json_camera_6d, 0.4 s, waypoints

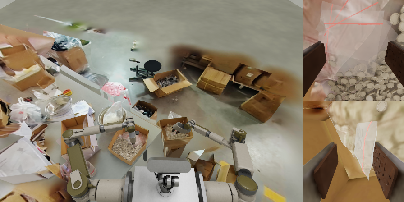R 235 311 1522, -40 43 81, 87 45 20, 40. L -154 310 1220, -3 64 77, 25 75 -62, 73. Camera 1197, 2 -64 -77
{"right": {"position": [0.235, 0.311, 1.522], "rotation": [0.278, -0.787, 0.550, 0.873, 0.446, 0.197], "gripper": 0.040}, "left": {"position": [-0.154, 0.310, 1.220], "rotation": [0.968, -0.174, 0.180, 0.249, 0.746, -0.618], "gripper": 0.073}}

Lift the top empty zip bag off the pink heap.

{"right": {"position": [0.235, 0.311, 1.522], "rotation": [0.273, -0.790, 0.549, 0.873, 0.443, 0.203], "gripper": 0.040}, "left": {"position": [-0.154, 0.311, 1.223], "rotation": [0.969, -0.174, 0.174, 0.245, 0.748, -0.617], "gripper": 0.073}}
